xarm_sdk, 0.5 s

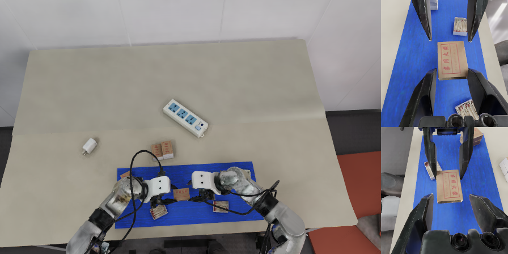R 288 10 92, -7 76 -64, 100 8 -1, 46. L 282 61 79, 5 -78 -62, -100 -7 1, 36. Camera 60 19 1020, 44 -1 -90, 0 -100 1
right.set_servo_cartesian([288.2, 9.9, 92.2, -179.1, -49.9, 94.0])
right.set_gripper_position(476)
left.set_servo_cartesian([281.6, 60.9, 78.8, 179.3, -51.7, -85.3])
left.set_gripper_position(377)

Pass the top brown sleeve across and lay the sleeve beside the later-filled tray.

right.set_servo_cartesian([287.5, 18.5, 78.3, -179.0, -49.7, 94.8])
right.set_gripper_position(482)
left.set_servo_cartesian([281.7, 60.9, 78.7, 179.3, -51.7, -85.4])
left.set_gripper_position(365)
